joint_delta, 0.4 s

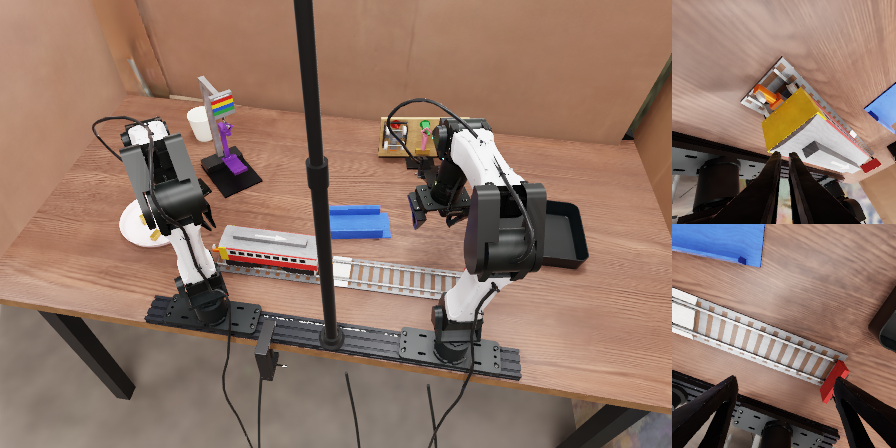R joints 12 79 66 -77 -6 -10, 225 -188 154, 3 9 -100, 37 -93 -8, 70. L joints 35 81 55 -81 20 -7, 164 297 121, -1 -43 -90, 72 -63 29, 5. Camera -472 -96 919, 65 11 -75, 17 -99 0

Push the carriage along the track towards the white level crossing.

R444524545470533559501 L500500500500500500499
